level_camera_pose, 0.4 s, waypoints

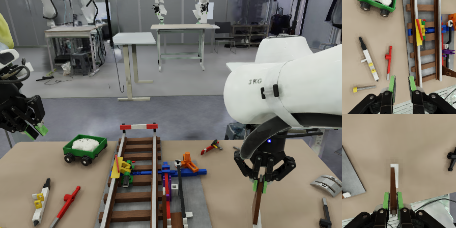R 208 415 469, 1 100 -1, 97 -1 -24, 11. L -343 317 562, 40 90 20, 92 -40 -1, 22. Camera 557, 0 43 90, 100 1 0
R552604367501600499597499476011 L414579391540590520592460499022

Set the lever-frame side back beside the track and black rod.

R520605367500600500600500502000
